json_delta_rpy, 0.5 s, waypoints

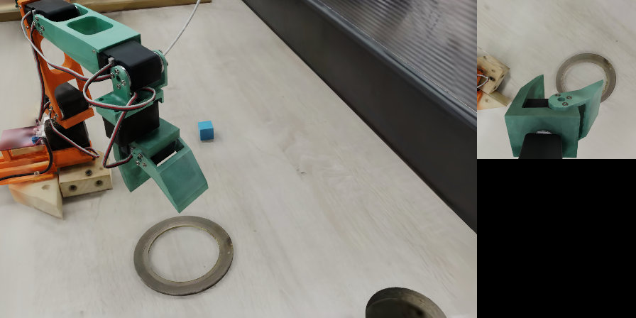R 85 -117 67, -7 9 -99, 64 -76 -11, 61. Camera 94 -456 367, 17 75 -63, 97 -22 0

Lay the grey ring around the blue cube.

{"arm": {"position": {"x": 31.1, "y": -65.1, "z": -30.8}, "rotation": {"roll": -8.4, "pitch": -6.2, "yaw": -6.3}, "grip": 0.50}}
